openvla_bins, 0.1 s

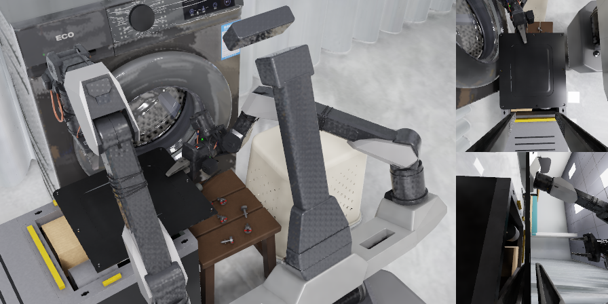R -155 60 1460, -66 49 -58, 5 -73 -68, 5. L -310 15 1225, 0 74 67, 53 57 -63, 50. Camera 1467, 0 -74 -67

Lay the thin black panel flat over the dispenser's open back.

128 128 128 128 128 128 0 128 128 128 128 128 128 143
